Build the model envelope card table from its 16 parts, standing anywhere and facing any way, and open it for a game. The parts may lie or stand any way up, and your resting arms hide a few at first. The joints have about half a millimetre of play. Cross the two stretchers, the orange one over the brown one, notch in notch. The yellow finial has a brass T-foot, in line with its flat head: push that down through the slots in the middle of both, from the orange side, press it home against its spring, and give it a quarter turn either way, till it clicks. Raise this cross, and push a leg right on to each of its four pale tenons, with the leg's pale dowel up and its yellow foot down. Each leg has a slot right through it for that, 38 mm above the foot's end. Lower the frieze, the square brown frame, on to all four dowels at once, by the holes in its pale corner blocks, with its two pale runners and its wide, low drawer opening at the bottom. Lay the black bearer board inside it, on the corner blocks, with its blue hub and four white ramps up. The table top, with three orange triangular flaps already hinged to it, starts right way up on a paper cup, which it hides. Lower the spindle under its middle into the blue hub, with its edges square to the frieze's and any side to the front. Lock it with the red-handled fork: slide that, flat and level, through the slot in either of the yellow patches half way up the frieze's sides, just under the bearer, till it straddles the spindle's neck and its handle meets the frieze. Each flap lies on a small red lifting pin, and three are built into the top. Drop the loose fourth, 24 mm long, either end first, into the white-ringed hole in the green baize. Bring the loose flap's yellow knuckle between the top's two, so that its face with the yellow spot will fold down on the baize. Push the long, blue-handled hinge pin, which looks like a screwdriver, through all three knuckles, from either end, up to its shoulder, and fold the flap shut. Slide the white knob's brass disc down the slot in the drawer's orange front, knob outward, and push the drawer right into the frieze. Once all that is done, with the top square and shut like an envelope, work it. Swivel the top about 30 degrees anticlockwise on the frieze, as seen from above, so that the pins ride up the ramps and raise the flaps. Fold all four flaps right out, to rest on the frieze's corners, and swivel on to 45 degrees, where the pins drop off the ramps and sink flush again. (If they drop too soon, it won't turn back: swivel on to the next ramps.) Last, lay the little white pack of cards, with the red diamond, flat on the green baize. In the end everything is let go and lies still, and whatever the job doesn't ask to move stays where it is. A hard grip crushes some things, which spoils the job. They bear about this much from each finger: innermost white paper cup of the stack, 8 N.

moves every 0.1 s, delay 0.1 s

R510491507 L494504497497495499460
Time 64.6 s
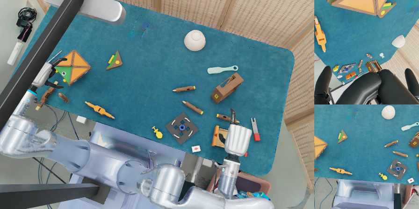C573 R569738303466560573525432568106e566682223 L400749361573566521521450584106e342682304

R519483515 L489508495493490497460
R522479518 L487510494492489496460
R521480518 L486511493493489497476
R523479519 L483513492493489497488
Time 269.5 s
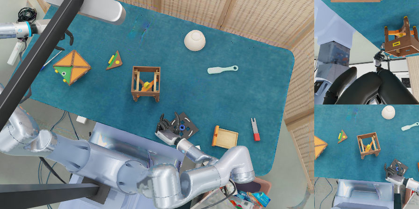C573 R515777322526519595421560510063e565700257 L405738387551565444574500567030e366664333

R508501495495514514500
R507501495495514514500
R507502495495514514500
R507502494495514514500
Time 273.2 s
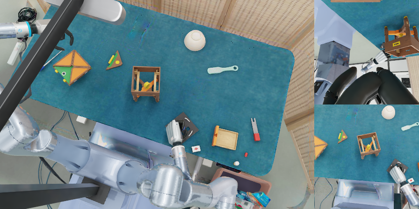C573 R532799313540586531439499579038e555719236 L405738387551565444574500567030e366664333

R499505500
R498506500
R498505500
R498502500
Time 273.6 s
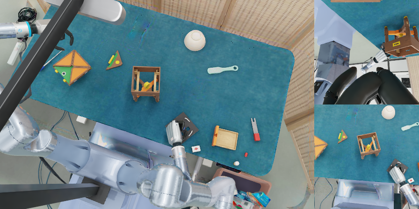C573 R532801313540586531439499579038e554721237 L405738387551565444574500567030e366664333

hold
hold
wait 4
R500500500500500500461
R500500500500500500461
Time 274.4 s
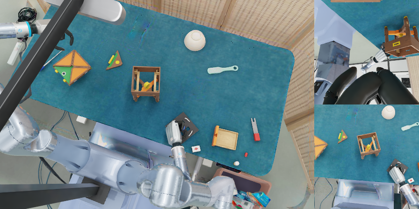C573 R531801313540586531439499579024e554721237 L405738387551565444574500567030e366664333

R500500500500500500480
R500500500500500500480
R500500500500500500480
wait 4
R500489500
R500477500
R500464502500498501490
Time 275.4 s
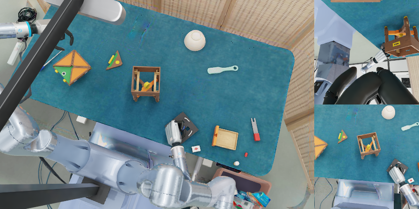C573 R531797313540586532438499579024e557717236 L405738387551565444574500567030e366664333

R499456503500497502490
R495450509502494502490
R490448514502491502490
R485450520502488502490
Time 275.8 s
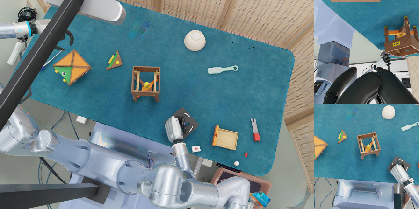C573 R528779316535587536432497573024e564705238 L405738387551565444574500567030e366664333

R481452524503486502490
R477458528503485502490
R475461531502483501490
R476470530502484500490
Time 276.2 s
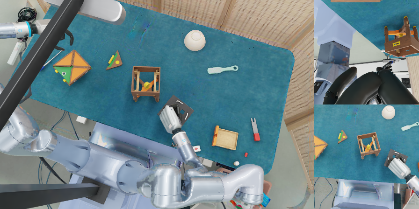C573 R519763327522587543419491558024e569691247 L405738387551565444574500567030e366664333

R478476528502486499490
R480482526501488499490
R480484528502488499490
R479486528501487498490
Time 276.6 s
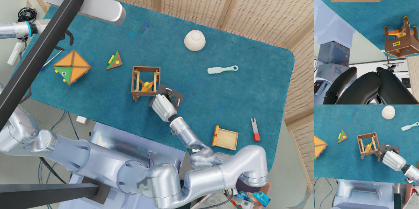C573 R510755337513587548410490543024e568681260 L405738387551565444574500567030e366664333

R479487528501487497490
R479490530502488497490
R478494530502488497490
R476495529501488497490
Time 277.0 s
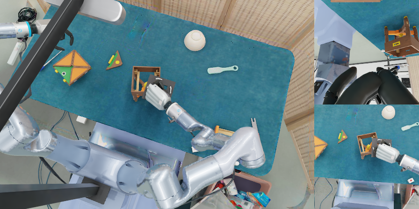C573 R501752348506587549404492527024e564676273 L405738387551565444574500567030e366664333

R476500529501488496490
R478505528501488495490
R481506524501490496490
R488503516501494497490
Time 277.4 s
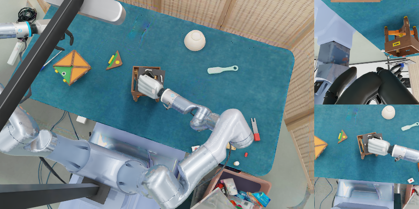C573 R492753359502587550401496511024e556675284 L405738387551565444574500567030e366664333

R492507510501495498490
R494511508501496498490
R495512507501497498490
R495510506500497499490
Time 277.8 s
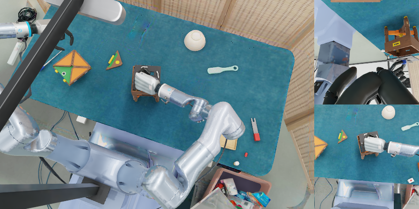C573 R489756362502586551400499506024e552677289 L405738387551565444574500567030e366664333

R496506504
R499505502
R500506501
R501508500
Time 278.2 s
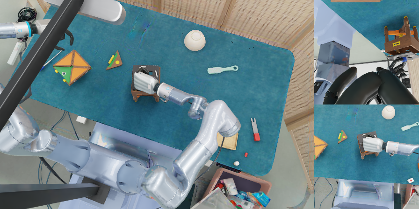C573 R488759363501586551400499504024e550680291 L405738387551565444574500567030e366664333

R501508500
R501508500
R501504500
hold
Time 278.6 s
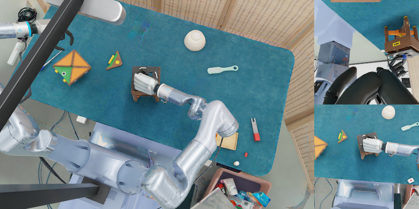C573 R488761363501586551400499504024e550682292 L405738387551565444574500567030e366664333

hold
hold
R501503501
R500506501502500500490
R500506501
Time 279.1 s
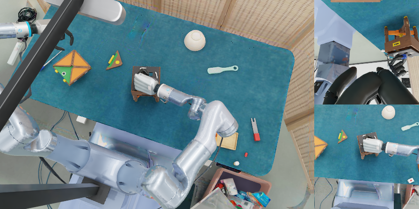C573 R488762363501585552400499504024e550683292 L405738387551565444574500567030e366664333

R500503500
hold
hold
hold
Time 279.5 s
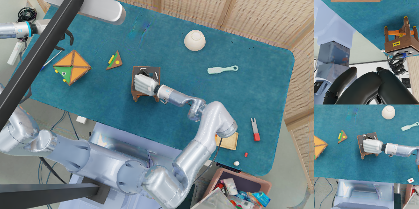C573 R488763363501585552400499504024e550685292 L405738387551565444574500567030e366664333

R499500500
hold
R499500501
R499501500
R499502500
R500503500
R500505501
R500506501
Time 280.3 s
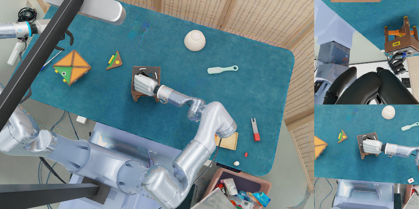C573 R488764364501585552400499504024e549685292 L405738387551565444574500567030e366664333

R500505499
R501503499
hold
hold
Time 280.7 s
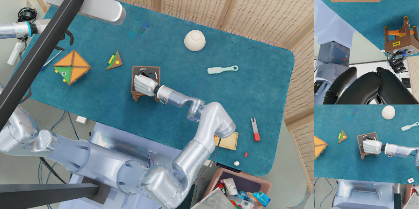C573 R488765364501585552400499504024e549687292 L405738387551565444574500567030e366664333

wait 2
R500504499
R499506499
R500506499
R500506500
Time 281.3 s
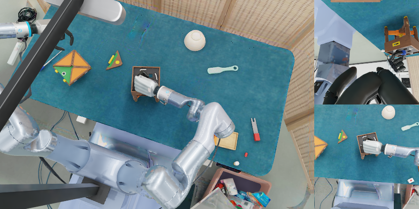C573 R488767363501585552400499504024e549688292 L405738387551565444574500567030e366664333

R501507500
R500506500
R500505500
R500503500
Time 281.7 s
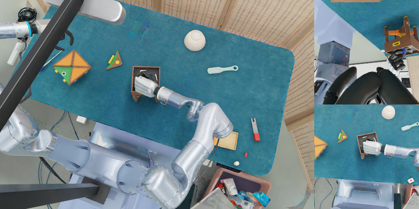C573 R488769364501585552400499504024e548690292 L405738387551565444574500567030e366664333

hold
hold
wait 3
R501501499500500500519
R500501499501500500519
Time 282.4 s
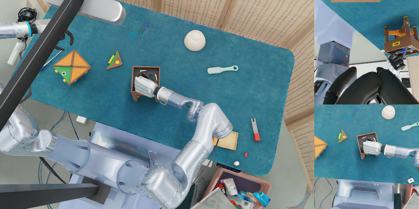C573 R488769364501585552400499504024e548690292 L405738387551565444574500567030e366664333

R500501500500500500516
R500499501500500501505
R500498501
hold
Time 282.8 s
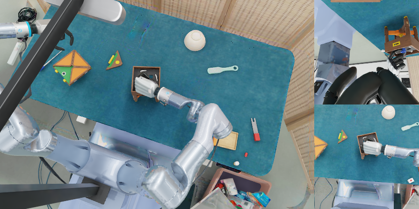C573 R488770364501585553400498504033e548691292 L405738387551565444574500567030e366664333

hold
hold
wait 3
R500489497 L495506497500492500540
R500478494 L490512493500484500540
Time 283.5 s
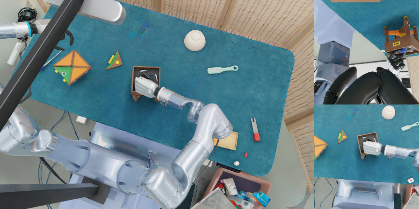C573 R488769363500585552400498503033e549689291 L405739386553565446572499569047e365662332

R510472492500502500500 L484515490499481500540
R519472490 L483515491500481500535
R518482492 L488511494500487500524
R522486492499502500500 L489509495499489499510
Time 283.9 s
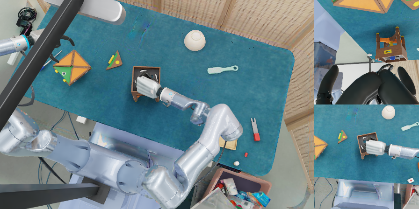C573 R493759359501585553400498505033e554680287 L400745382564565459554500584096e360656325

R529487489498503500500 L489511494500488499500
R534485489499504500500 L487514491499486500500
R534486489499504500500 L487513492499486499500
R535487489499504500500 L487513492500486499500
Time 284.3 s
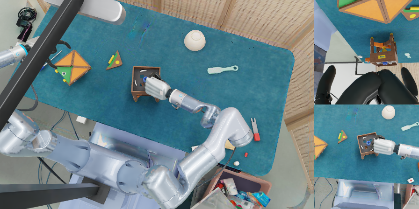C573 R504753355502586551400497509033e558673282 L395750380570565470540499592097e356656321

R535487491499504500500 L487515491500486499500
R535488491498505500500 L488515491499486499500
R536488491499505500500 L488515491499486499500
R536488491499505500500 L488514491499487499500
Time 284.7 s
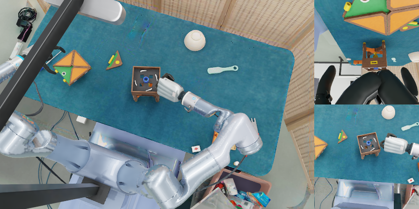C573 R517749351504587548401496515033e561668276 L390756376573566484522499597097e352658318

R537489492498505500500 L488514491499487498500
R538488492498505499500 L489515492500486499500
R537489492499505499500 L489515491500486499500
R537489493499506500500 L490514492500486498500
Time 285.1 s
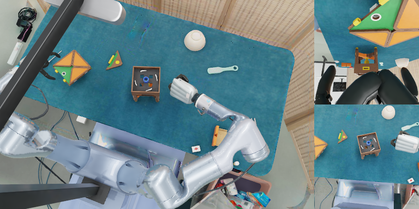C573 R530744347507589546403496522034e562663271 L385763372575566497504499600097e349663315

R538490493498506500500 L489515492500487499500
R537490493498506500500 L490515492500487499500
R537490493499506500500 L489514492500486499500
R538490493499506500500 L490514493500486498500
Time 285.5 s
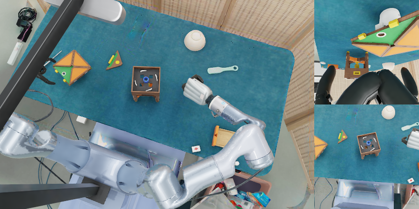C573 R544740344509590542405495530034e564661267 L380768369574566511486499599097e346670313

R538490493498506500500 L490514493500487498500
R538490494498506499500 L491515493500487499500
R538490494498507499500 L491515493500486499500
R537491494498507500500 L492514493500487499500
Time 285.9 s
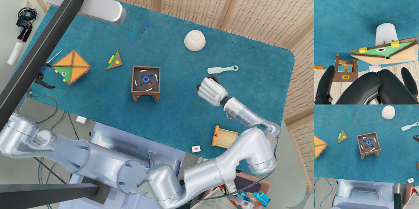C573 R558737342511592538408495539034e564660264 L376774367572565525469499595097e345679311

R537490494498507500500 L492514494500487499500
R535491495498507500500 L494513496500487499500
R531492495498507500500 L495511496500489499500
R524493496499505500500 L497508497500492500500
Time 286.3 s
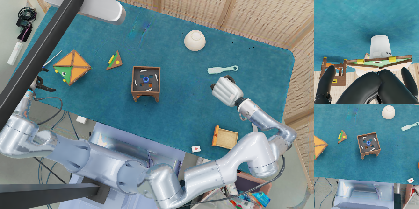C573 R571734339513593534412495547034e565661262 L373779365567565536453499588097e345688309

R513496498 L496511498500489500500
R504498500 L497512499500486499500
L498511499500488499500
L502506502500492500500
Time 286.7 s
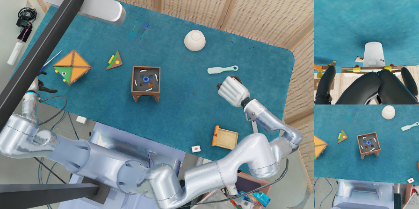C573 R574733339514593533413496549034e565661261 L372784364561565546440499580097e346696309

L504504505500494500500
L506502506500495499500
L506502505500496500500
L506502506501496500500
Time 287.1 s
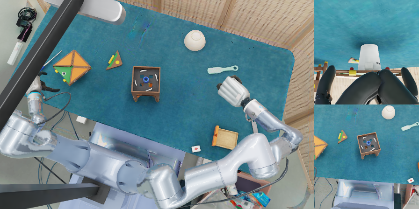C573 R574733339514593533413496549034e565661261 L373785366557565550435499576097e349701310

L506502505500496499500
L503501503
L501500502
hold
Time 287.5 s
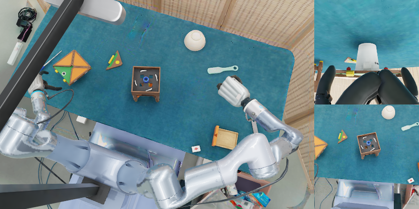C573 R574733339514593533413496549034e565661261 L375785367556565552432499573097e350703311

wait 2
L506500505
L510499509
L511498509
L505499505
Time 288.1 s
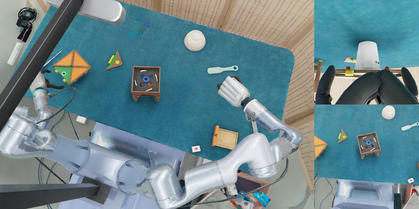C573 R574733339514593533413496549034e565661261 L378785370556565552432500573097e352704313

L504499504
L504499505
L506499506
L505499504
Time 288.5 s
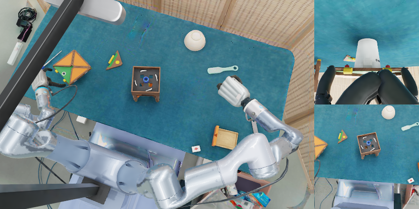C573 R574733339514593533413496549034e565661261 L379785372556565552432500573097e353704314

L504499504
L504499504
L504500503
L502500502
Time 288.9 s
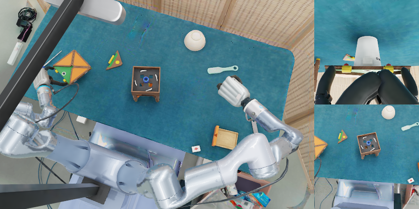C573 R574733339514593533413496549034e565661261 L381785373556565552432500573097e354705315

hold
hold
hold
L500500500501499501460
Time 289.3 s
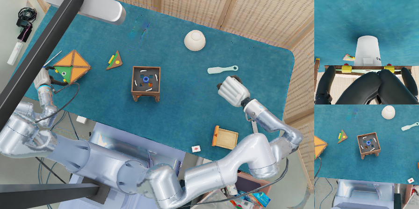C573 R574733339514593533413496549034e565661261 L381785373556565552432500573097e354705316

L500500500501499501460
L501500500500500500460
L501500500500501500460
L501500500500500500460
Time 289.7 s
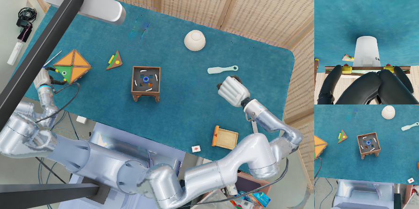C573 R574733339514593533413496549034e565661261 L381785373555565553432499573079e354705316

L500500500500500500460
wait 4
L500488500
L500477500
L502465505501501500490
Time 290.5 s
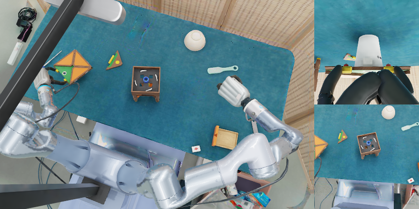C573 R574733339514593533413496549034e565661261 L382781373555565552432500573079e354702317

L505461508501503500490
L517470513501508500490
L526482516501511500490
L534488516501512500490
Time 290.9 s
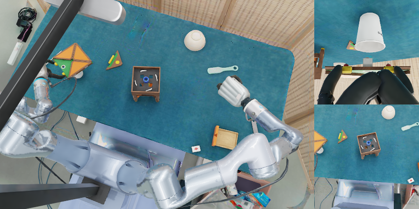C573 R574733339514593533413496549034e565661261 L388770377560565546439499580079e353694320

L534489513501511500490
L535489511500510500490
L535490510500510500490e514491518
L536489509501509499490
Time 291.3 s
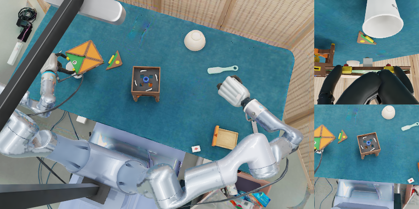C573 R574733339514593533413496549034e565661261 L402766381566565537452499588079e357691326

L536490507500509500490
L537490506500509500490
L538489504501509499490
L538489502500508499490
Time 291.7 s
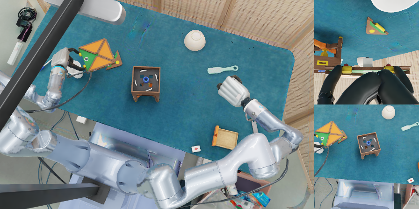C573 R574733339514593533413496549034e565661261 L416762383570565529463499593079e363689332

L538489501500508499490
L537488499501508499490
L536490496500508500490
L537490496500508500490e524494515
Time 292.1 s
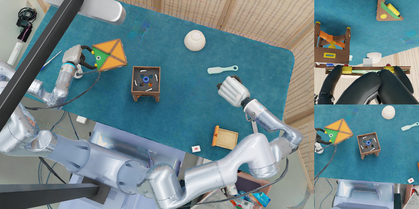C573 R574733339514593533413496549034e565661261 L430758383573566520474499597079e370689337

L537489495500507499490e525494514
L536490492501507500490
L536490490501507500490
L536491488500508500490
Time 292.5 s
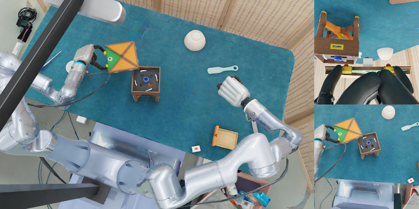C573 R574733339514593533413496549034e565661261 L445755380574565513484499599079e380688342

L535491486500508499490
L534492485500507499490
L533494481500507500490
L530495480500507500490e528500506
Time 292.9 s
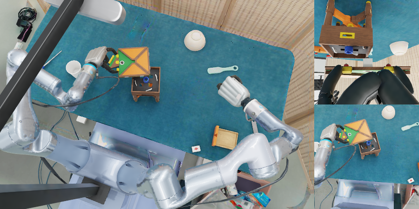C573 R574733339514593533413496549034e565661261 L458752373575565505494499600079e389688344

L526496481500506500490e525499504
L516498488500504500490
L512501489500503500490
L511503490
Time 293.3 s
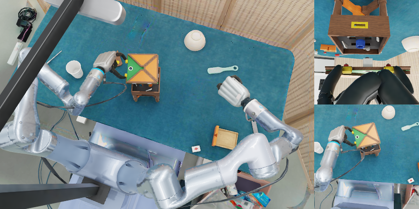C573 R574733339514593533413496549034e565661261 L465751367576565500500499600079e396689346

L511503490500502500490
L508502492501502500490
L505501496
L503503499
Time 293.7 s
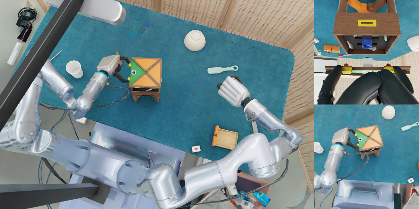C573 R574733339514593533413496549034e565661261 L469753364575566498503499600079e400691345

L501504501
L500506501
L500507501
L500507501
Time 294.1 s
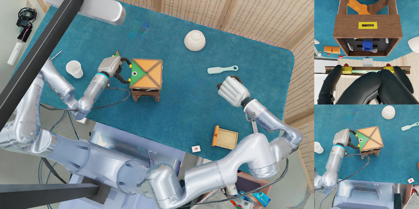C573 R574733339514593533413496549034e565661261 L469755364575566499503499600079e400693345

L501505500
hold
hold
hold
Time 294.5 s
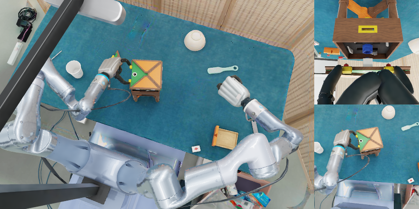C573 R574733339514593533413496549034e565661261 L469756364576566499503499600079e400694345

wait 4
L499502500
L498505500499500499490
L497506500
L497506501
L498503501
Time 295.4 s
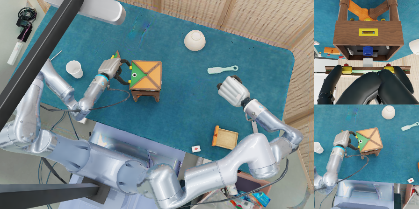C573 R574733339514593533413496549034e565661261 L468758364576565498503500600079e399695345

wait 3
L500500500
L500501500
L500503500
L500504500
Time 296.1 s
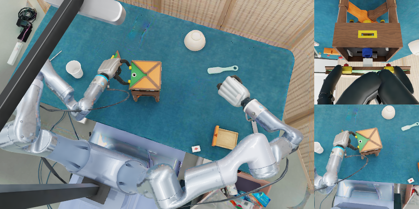C573 R574733339514593533413496549034e565661261 L468759364576565498503499600080e399695344

L500506500
L500507500
L500506500
L500503500
